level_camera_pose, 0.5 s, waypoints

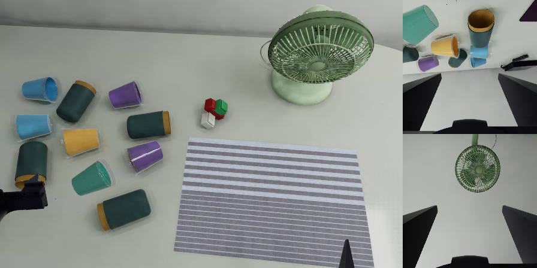R 280 521 72, 5 3 100, -100 7 5, 88. L -370 560 203, -16 64 75, -99 -12 -10, 88. Camera 744, 0 88 48, 100 0 0
R570630268505503600400507505088 L408640301484564575401488490088

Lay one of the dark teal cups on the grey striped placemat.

L393658321497598519401500484088
